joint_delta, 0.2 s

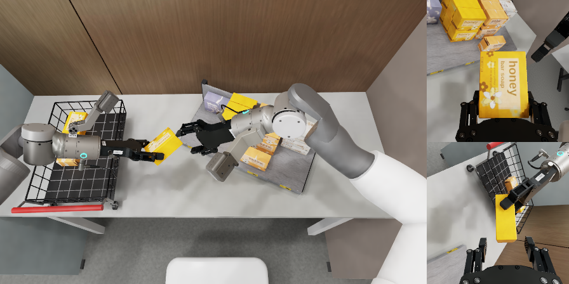R joints 89 39 -77 -94 19 -18 52, 432 57 305, 6 84 -55, 34 50 80, 57. L joints 60 112 -53 -97 -104 36 -45, 433 148 256, 16 -86 -49, -71 -44 55, 63. Camera 139 -25 879, 45 3 -89, 0 -100 -3

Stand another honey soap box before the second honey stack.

R498476495524496494501502 L500500500500500500500459
